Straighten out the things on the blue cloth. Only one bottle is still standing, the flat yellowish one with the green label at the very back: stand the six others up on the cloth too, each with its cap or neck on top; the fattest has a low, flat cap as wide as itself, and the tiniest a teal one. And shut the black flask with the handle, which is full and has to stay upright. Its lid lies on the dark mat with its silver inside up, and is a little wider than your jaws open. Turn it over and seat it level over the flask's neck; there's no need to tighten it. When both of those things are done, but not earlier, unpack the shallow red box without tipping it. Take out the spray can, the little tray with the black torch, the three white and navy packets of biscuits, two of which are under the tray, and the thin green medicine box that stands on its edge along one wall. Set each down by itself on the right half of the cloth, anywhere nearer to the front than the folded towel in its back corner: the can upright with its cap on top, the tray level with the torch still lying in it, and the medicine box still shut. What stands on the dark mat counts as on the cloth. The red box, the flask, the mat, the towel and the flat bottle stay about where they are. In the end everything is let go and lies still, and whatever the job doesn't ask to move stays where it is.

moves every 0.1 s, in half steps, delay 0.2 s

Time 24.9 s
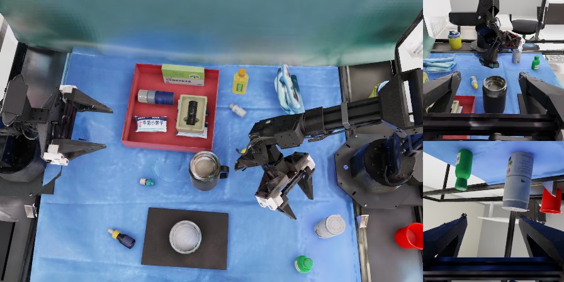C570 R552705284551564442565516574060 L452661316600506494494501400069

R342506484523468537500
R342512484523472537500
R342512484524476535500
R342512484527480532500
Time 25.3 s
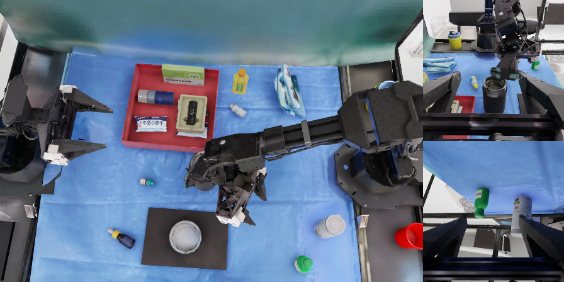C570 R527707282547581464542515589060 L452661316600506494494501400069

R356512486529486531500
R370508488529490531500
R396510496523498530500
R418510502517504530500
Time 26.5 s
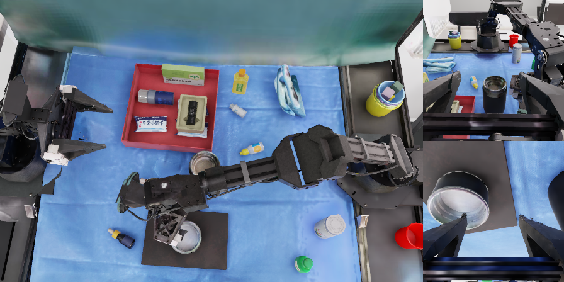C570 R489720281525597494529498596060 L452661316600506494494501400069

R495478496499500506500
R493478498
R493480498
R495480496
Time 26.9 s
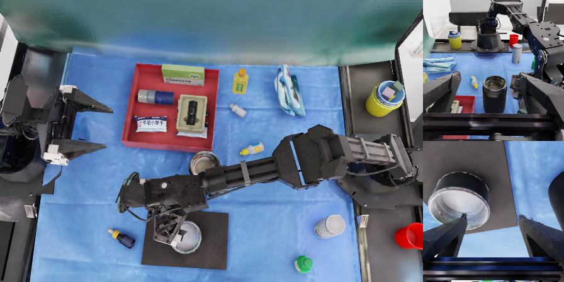C570 R489720281524597494530498595060 L452661316600506494494501400069

R494484499
R497490500
R497496500
hold
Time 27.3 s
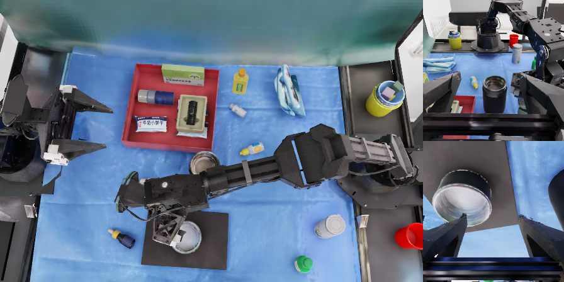C570 R488718280523597494530499595060 L452661316600506494494501400069

hold
hold
hold
R504514495500500500472
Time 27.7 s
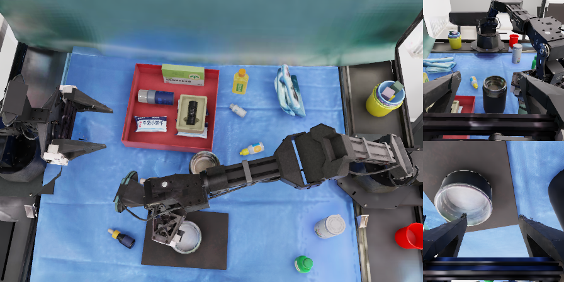C570 R488717280522597494530499595060 L452661316600506494494501400069

R508526491500500500472
R511538492500500500485
R515544494
R515540496
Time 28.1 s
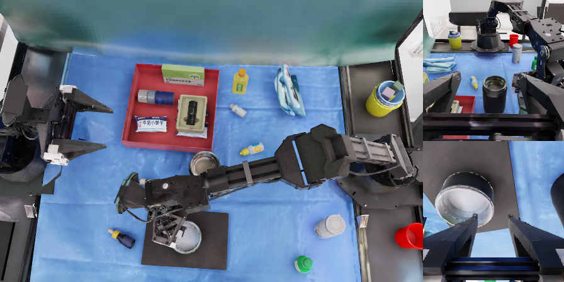C570 R488719279521598494530500595034 L452661316600506494494501400069

R513534500
R511528502
R510522503
R508514501
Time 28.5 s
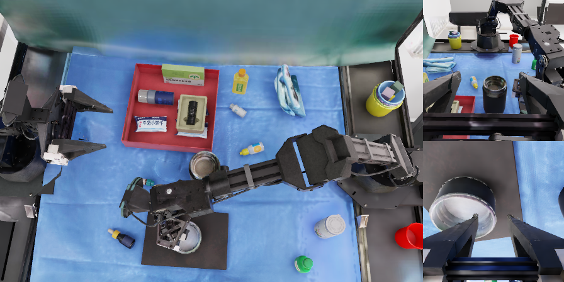C570 R489725279521598494530500595033 L452661316600506494494501400069

R508510501
R508510501
R508510501
R508510501
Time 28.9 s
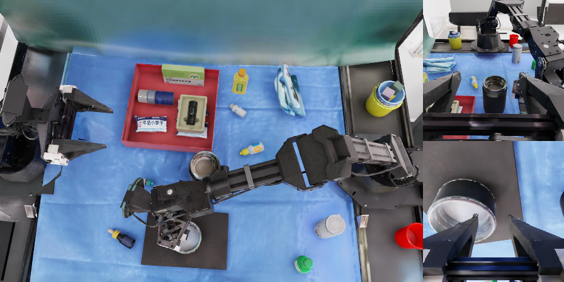C570 R489726279520598494530500595033 L452661316600506494494501400069

R506506501
R504502502
hold
hold
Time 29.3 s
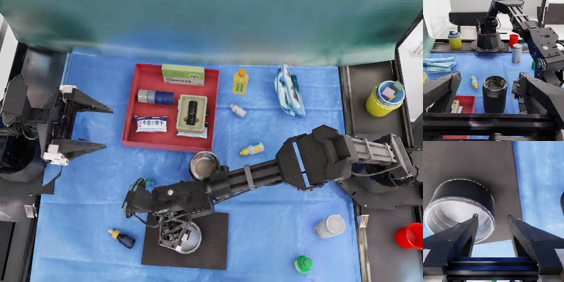C570 R490727279521598494530499595033 L452661316600506494494501400069

hold
hold
R500500500500500500468
R500500500500500500467
R500500500500500500482
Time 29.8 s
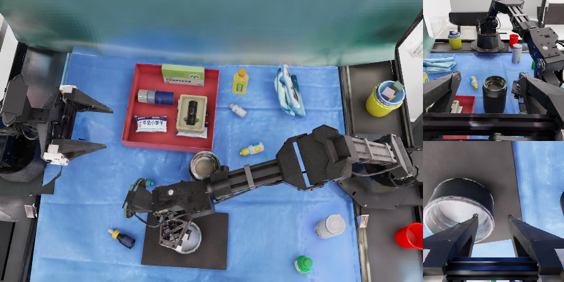C570 R490727279522597494530499595026 L452661316600506494494501400069

hold
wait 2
R503488498498494501500
R505478496498490504500
R504484482491484522500
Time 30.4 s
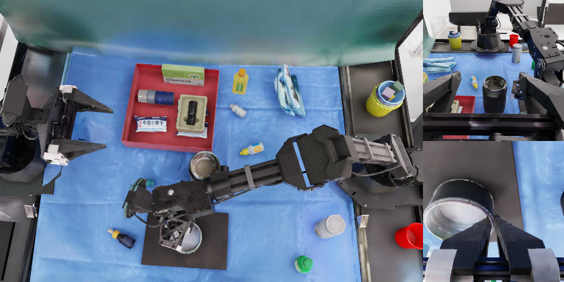C570 R490727279522597494529499596001 L452661316600506494494501400069

R500494470485478536500
R498500461479482549500
R498502461477486553500
R500500470480492556500
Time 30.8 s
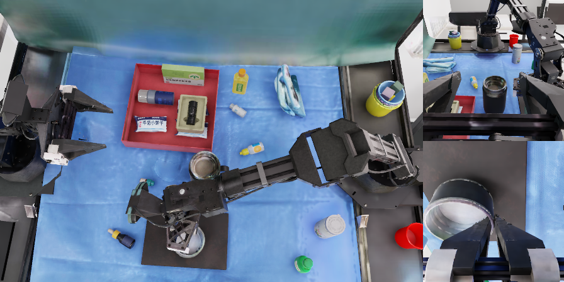C570 R491725276508599490518509598001 L452661316600506494494501400069

R501500479484496558500
R502498486488500557500
R503498490491502557500
R503500498495506556500
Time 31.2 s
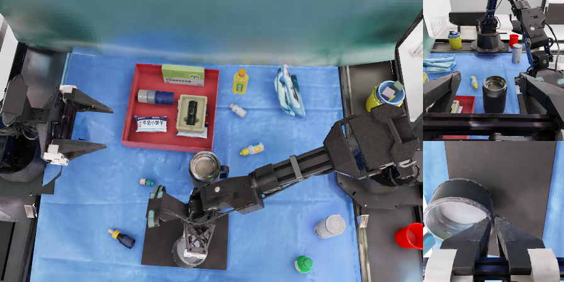C570 R491724271475594478506524597001 L452661316600506494494501400069

R502500503498506557500
R498502511504508558500
R496502518508510557500
R495502524512512556500
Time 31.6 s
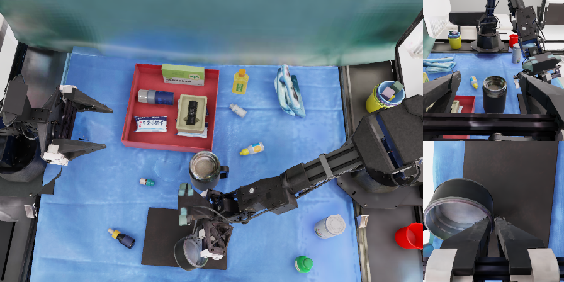C570 R492722270444579476497527596001 L452661316600506494494501400069

R493502528516512554500
R495502534520514553500
R497510542524516552500
R502518546524518545500
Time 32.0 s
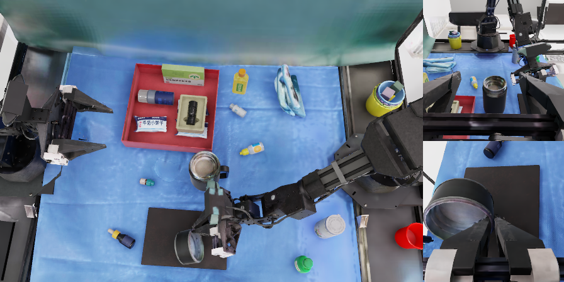C570 R491718274418555485495519598001 L452661316600506494494501400069

R505518549523518537500
R505526544518516527500
R505534539513514520500
R505542526510508510500
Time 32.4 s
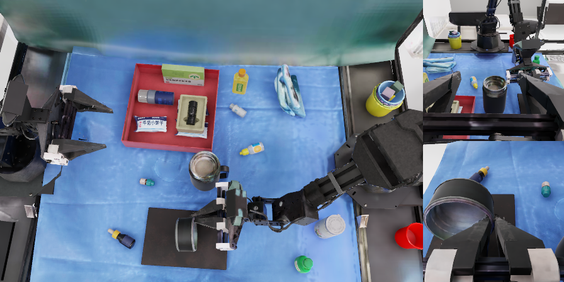C570 R490716281404529499501505600001 L452661316600506494494501400069

R506548518507504502500
R506542511
R505536506
R506532505
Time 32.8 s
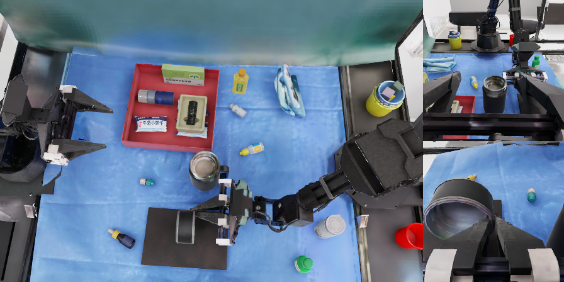C570 R490717284402521505505501600001 L452661316600506494494501400069

R506530505
R505530506
R506530505
R505522506
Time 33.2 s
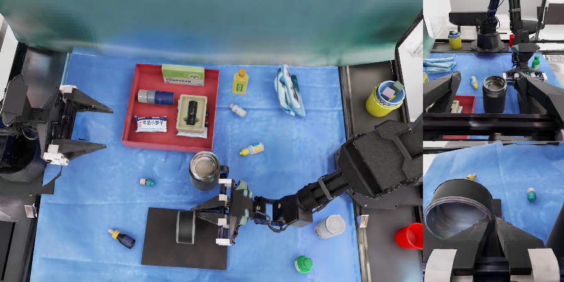C570 R490718284402521505505501600001 L452661316600506494494501400069

R502514503
R501506502
R503504500
hold
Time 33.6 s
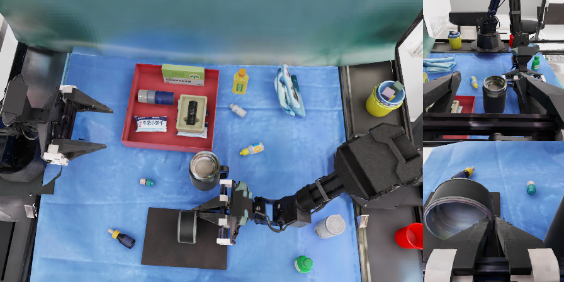C570 R491721285403522505505500600001 L452661316600506494494501400069

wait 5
R499502498
R497504500
R498510501
R497512500
R497512500
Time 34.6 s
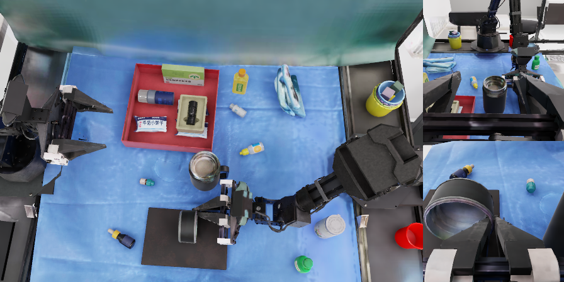C570 R491722285403523505505500600001 L452661316600506494494501400069

R496512498
R496514498
R500500500
R500500500500500500500
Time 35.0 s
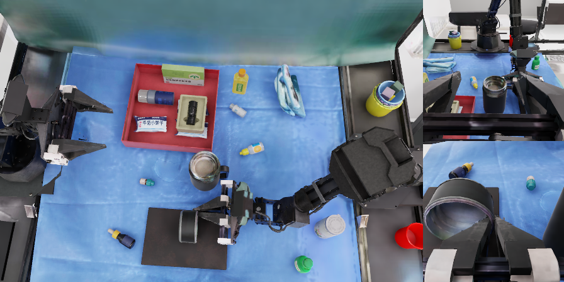C570 R491724285403522505506500600001 L452661316600506494494501400069

hold
hold
R500502500500500500532
R500502500500500500532
R500500500500500500522
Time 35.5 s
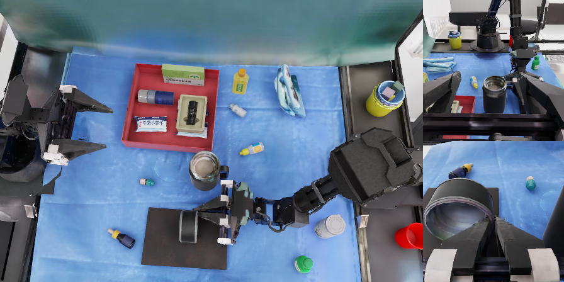C570 R491724285402521506506501600006 L452661316600506494494501400069

hold
hold
hold
hold
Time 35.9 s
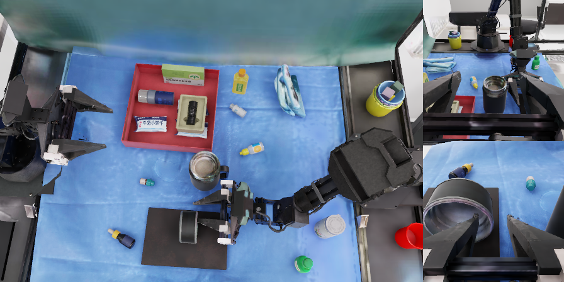C570 R491724285402521506506501600032 L452661316600506494494501400069

R515488496
R532474493497500502500
R523446477484496495500
R505420464472492489500
R494432462466488475500
R494454462468484464500
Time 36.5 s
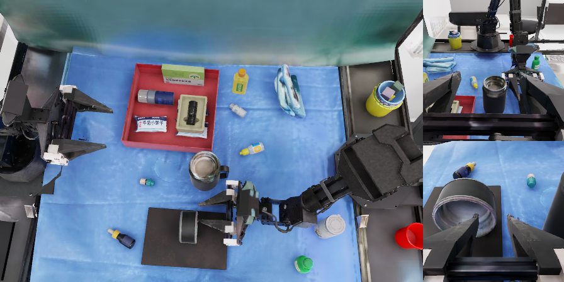C570 R495720284403524503505506600032 L452661316600506494494501400069

R491466469473484458500
R491470472479484456500
R492474476486484455500
R494476479491484454500
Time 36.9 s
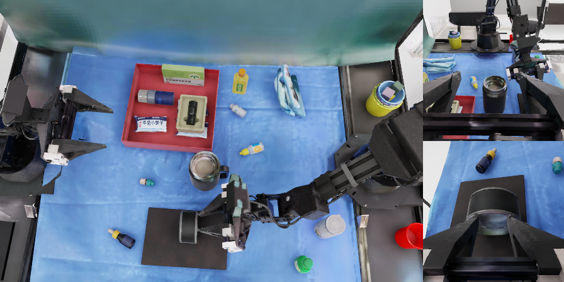C570 R495716277412547489500523597032 L452661316600506494494501400069

R494480489495486454500
R493482498499488453500
R488482507507490452500
R487482512513490450500
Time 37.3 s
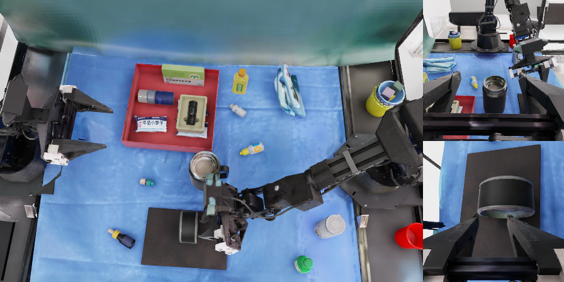C570 R496717273433571478500529596032 L452661316600506494494501400069

R482486516517490450500
R477484520518492451500
R475478519522496453500
R473472518523498455500
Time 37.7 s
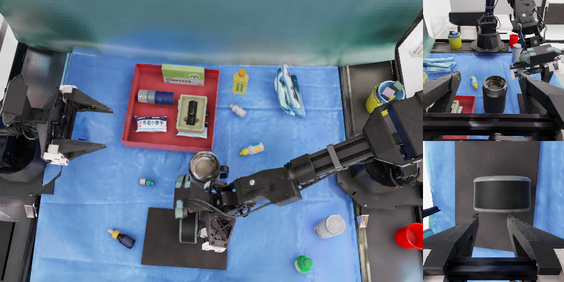C570 R496716275461590481503521598032 L452661316600506494494501400069

R475468514524500459500
R476464511522502463500
R480466497515500474500
R483468488510500480500
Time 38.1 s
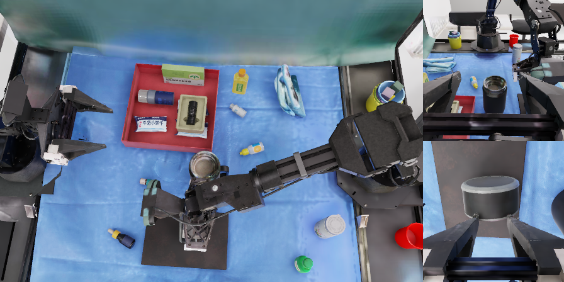C570 R492714278489599495506506600032 L452661316600506494494501400069

R487482482504500492500
R491492482
R493492488
R491486492
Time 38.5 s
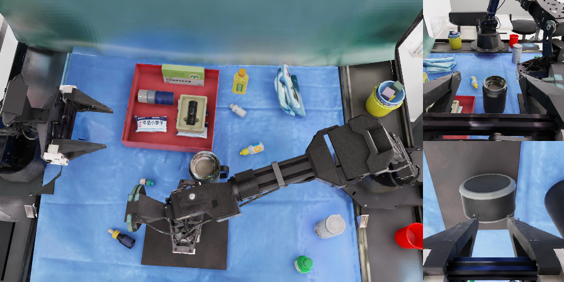C570 R491713277502600501507499600032 L452661316600506494494501400069

R494484495
R494484495
R492482493
R494482495
R494484495
R496488498
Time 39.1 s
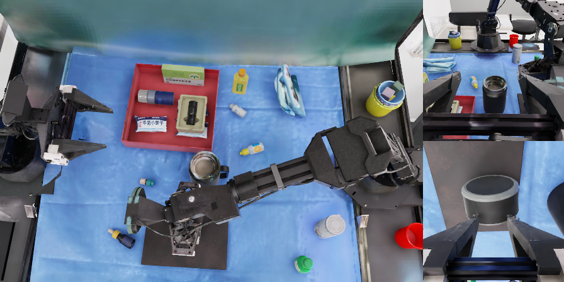C570 R490714276502600501507499600032 L452661316600506494494501400069

R499492498
R499494498
R499494498
R499494498
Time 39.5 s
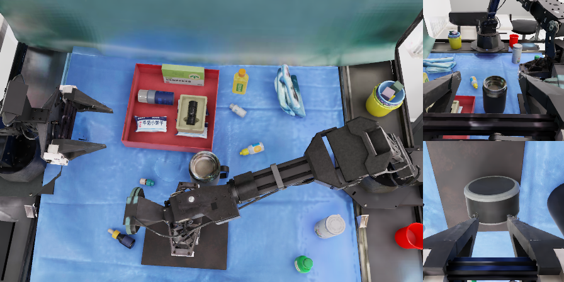C570 R490713276501600501507499600032 L452661316600506494494501400069

R500494500
R500494500
hold
R500496500
R500496500
R500496500
R500496500
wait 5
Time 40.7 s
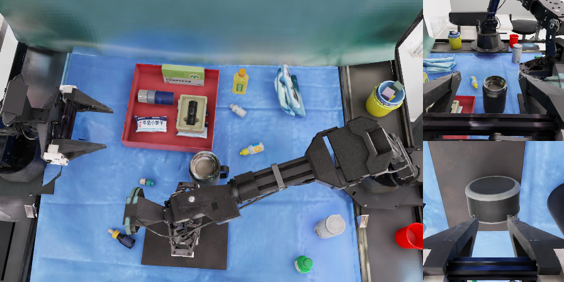C570 R490712276501600500507499600032 L452661316600506494494501400069

R500500500500498500538
R500500500500498500538
R500500500500498500523
R500500500500500500505
hold
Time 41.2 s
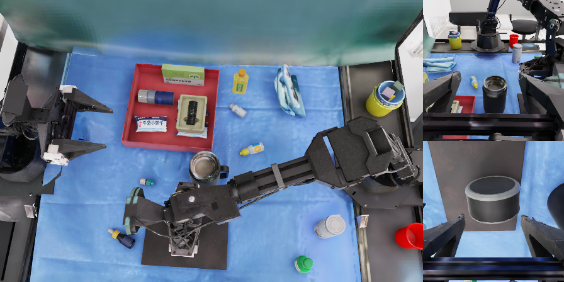C570 R490712276501600500507499600067 L452661316600506494494501400069

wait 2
R497506500500496500500
R496512501
R493516500500494500500
R493518500500494500500
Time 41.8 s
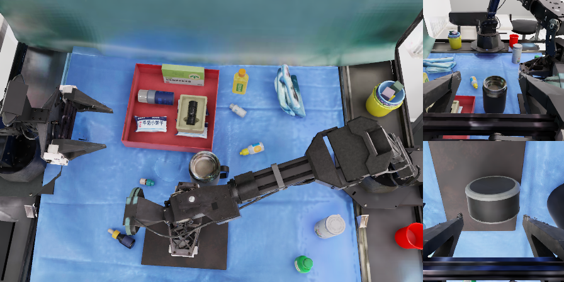C570 R490712276501600500506500600069 L452661316600506494494501400069

R494526502
R494530502499496498500
R496532501
R498538504
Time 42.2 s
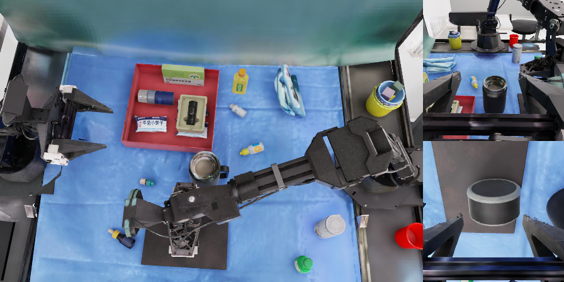C570 R489712275499600500502500600069 L452661316600506494494501400069

R501544504502500493500
R504544505502500493500
R505542504501500494500
R505542506501500494500
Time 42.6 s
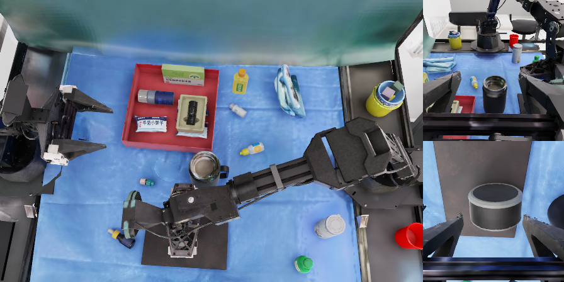C570 R488714275498600499501501600069 L452661316600506494494501400069

R505544506502500493500
R506544505502500493500
R508546504501500492500
R508546507502500493500
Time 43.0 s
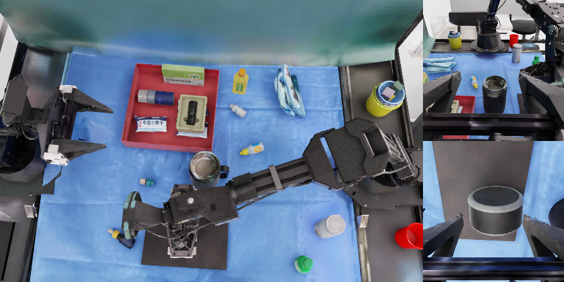C570 R487715275497600499501501600069 L452661316600506494494501400069

R509546506502502493500
R508544507502502493500
R509542506501500492500
R509538506501500492500
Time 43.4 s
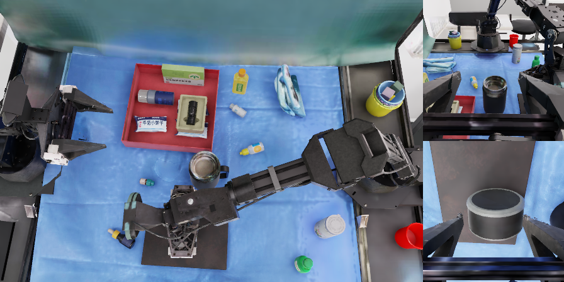C570 R487717275497600499500501600069 L452661316600506494494501400069

R509534506502502493500
R508532507502502493500
R509534506502502493500
R505524504
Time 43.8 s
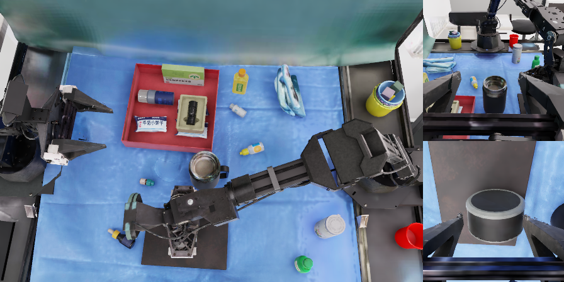C570 R487718275497600499500501600069 L452661316600506494494501400069

R507522500
R508520497
R508520497
R508518494
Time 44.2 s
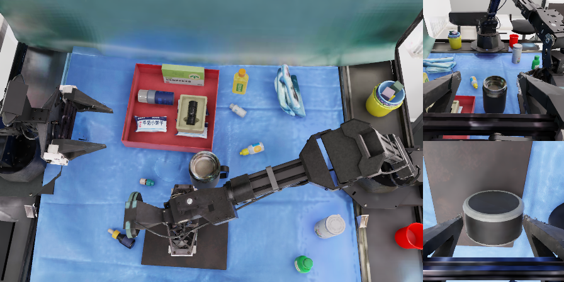C570 R487720277498600500501500600070 L452661316600506494494501400069

R507516492
R510516493499500496460
R510516493499500496460
R508516494499500496460
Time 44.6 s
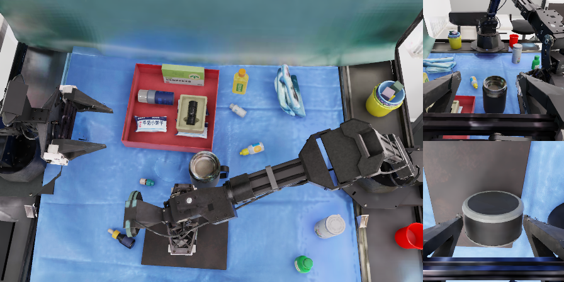C570 R487720277498600501501499600070 L452661316600506494494501400069

R508516494499500496460
R508516494499500496460
R508516494
R508516494
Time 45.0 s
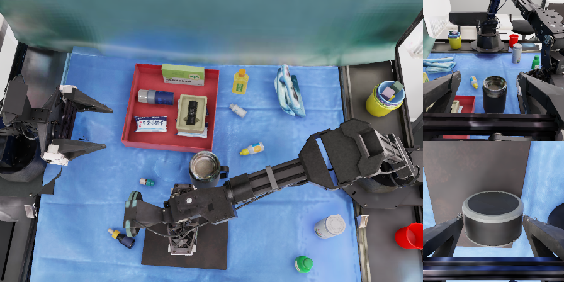C570 R487720277498600500501500600070 L452661316600506494494501400069

R508516494
R508516494
R508516494
R508516494
R508516494
R508516494
R508516491
R508516494
R505510496
R502504499499500498490
R503502498
R503502498
R503498498
R503494498
R503488498
R502482496
R499468506501502502490
R494454515502502509490
R477446530501502532490
R469438541499502551490
